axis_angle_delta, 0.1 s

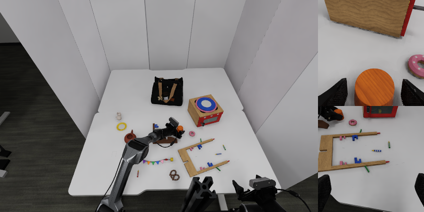R 101 -285 237, 83 12 -55, 17 -98 5, 101. L 521 -53 27, 52 -69 -50, -80 -61 1, 63. Camera -129 78 961, 68 1 -73, 0 -100 -2

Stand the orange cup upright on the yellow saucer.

left position: 0.1 0.1 0.0; rotation: 0.94 -0.06 0.33 0.3; gripper: 6.3
